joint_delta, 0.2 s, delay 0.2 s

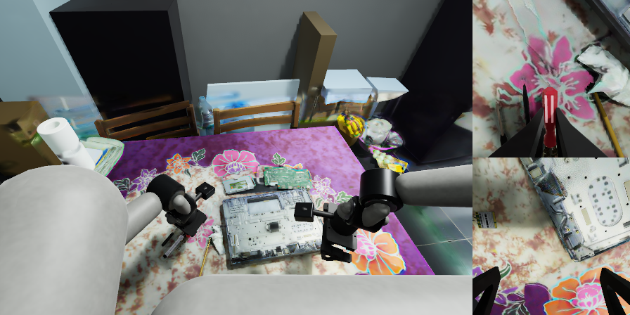R joints -58 55 -94 -112 36 46 -11, 329 -173 116, 3 10 -99, 95 -30 -1, 89. L joints -1 46 -29 -117 28 70 -4, 404 187 45, 17 -12 -98, -58 -81 0, 10. Torso joints 720. Base. Camera 66 58 695, 69 0 -72, 0 -100 0

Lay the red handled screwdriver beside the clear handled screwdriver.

R462478420508351416409463 L537529504507513463517490 B500500501
